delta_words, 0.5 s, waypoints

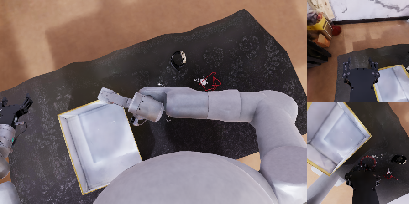R -62 1025 148, -17 98 9, 39 -2 92, 8. L -452 929 177, -11 60 79, 99 -2 16, 69. Camera 1194, 0 98 18, 100 0 0

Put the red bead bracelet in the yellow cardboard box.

R left 61 up 3 near 39 tipnear 1 ccw 5 close 4 L right 0
